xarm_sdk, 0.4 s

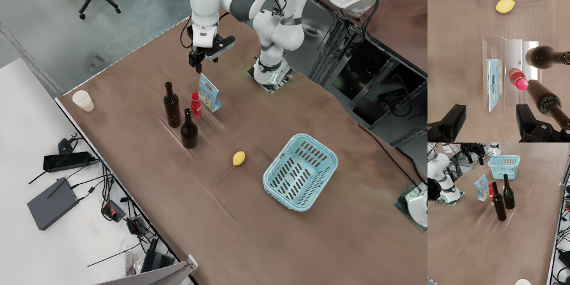R 421 -24 415, 1 1 -100, 100 -5 0, 65. Camera 867 509 1268, -26 -29 -92, -74 67 0
arm.set_servo_cartesian([421.0, -23.6, 415.5, 179.7, -0.6, 87.3])
arm.set_gripper_position(850)

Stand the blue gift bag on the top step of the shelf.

arm.set_servo_cartesian([418.8, -23.5, 416.7, 180.0, -0.4, 87.1])
